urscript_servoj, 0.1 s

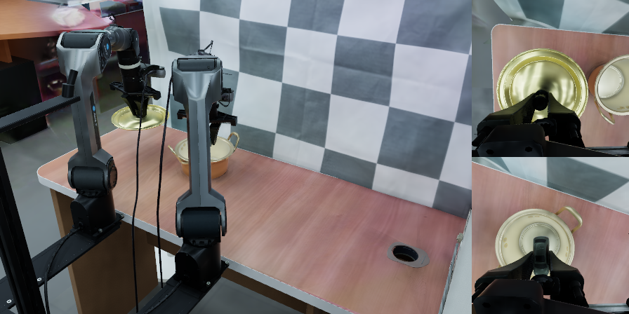R joints 33 111 -87 -3 64 20, 341 80 103, 15 5 -99, 31 -95 0, 26. L joints 25 95 -76 -1 66 21, 312 309 139, 14 2 -99, 11 -99 -1, 22. Camera -562 -602 666, 73 48 -48, 55 -83 1
servoj([0.5742, 1.9295, -1.5249, -0.0471, 1.1137, 0.3445]) # right
rq_move(181) # right
servoj([0.4438, 1.6657, -1.3207, -0.0217, 1.1562, 0.3666]) # left
rq_move(191) # left

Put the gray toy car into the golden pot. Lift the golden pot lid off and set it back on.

servoj([0.5959, 1.9388, -1.5365, -0.0621, 1.1004, 0.3801]) # right
rq_move(219) # right
servoj([0.4528, 1.6670, -1.3457, -0.0219, 1.1801, 0.3666]) # left
rq_move(230) # left
